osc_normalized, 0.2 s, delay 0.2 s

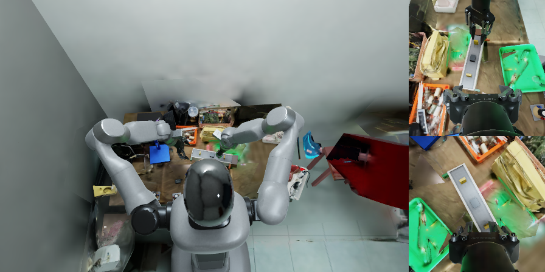R 453 -101 110, 12 12 -99, 73 -68 1, 40. L 455 88 177, 0 -43 -90, -100 7 -4, 92. Camera -193 9 1502, 49 -1 -87, -6 -100 -2

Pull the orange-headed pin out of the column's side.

[-0.016, -0.025, 0.005, -0.005, -0.006, -0.089, 0.37, 0.041, -0.056, -0.103, 0.042, 0.004, -0.049, -0.81]
